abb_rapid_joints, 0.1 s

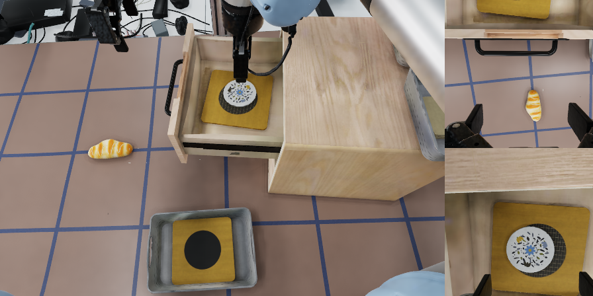R joints 107 -66 63 -88 -91 113, 598 -52 319, 0 1 -100, -100 9 0, 89. L joints -97 -110 -55 -106 90 89, 598 161 424, 0 0 -100, -100 10 0, 88. Camera 175 -26 807, 42 4 -91, -2 -100 -5
T_ROB_R: MoveAbsJ [107.4,-66.0,63.5,-87.8,-90.7,113.5], vmax, fine, tool0;
T_ROB_R: g_MoveTo 88.5;
T_ROB_L: MoveAbsJ [-97.1,-109.5,-54.8,-106.3,89.5,88.6], vmax, fine, tool0;
T_ROB_L: g_MoveTo 88.0;

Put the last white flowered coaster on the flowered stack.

T_ROB_R: MoveAbsJ [108.2,-65.3,63.3,-88.3,-90.7,114.4], vmax, fine, tool0;
T_ROB_R: g_MoveTo 88.6;
T_ROB_L: g_MoveTo 88.6;
